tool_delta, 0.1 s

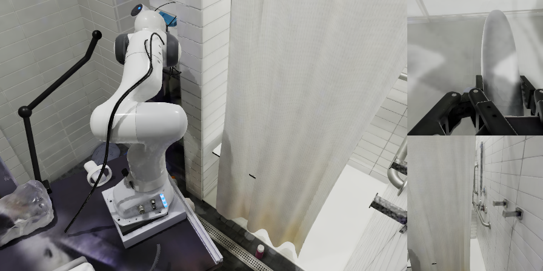R -147 852 1522, 43 79 42, 71 -1 -71, 42. Camera 1370, 0 70 72, 100 0 0

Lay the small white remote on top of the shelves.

R491501510500500500460
